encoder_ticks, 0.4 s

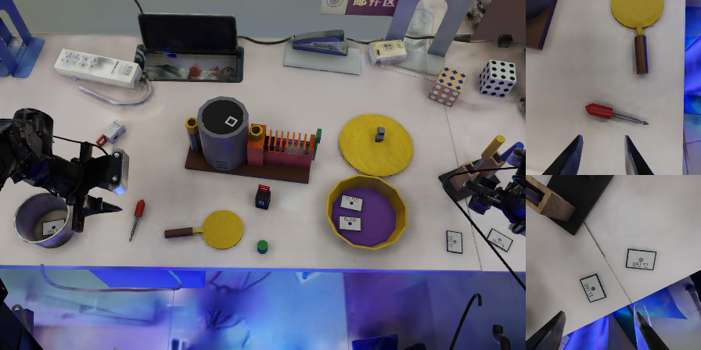R joints -19 87 69 -59 0 10, 291 -414 113, 19 -8 -98, -50 -86 -3, 56. L joints 9 107 79 -63 33 97, 349 264 80, 4 -54 -84, -100 -6 -1, 38. Camera -11 8 840, 47 -2 -88, -2 -100 1
1829,3039,2833,1377,2051,2158,56,2151,3264,2951,1326,2420,3152,38

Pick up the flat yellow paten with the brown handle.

1754,3146,2874,1360,2039,2121,57,2120,3217,2798,1455,2567,3099,39
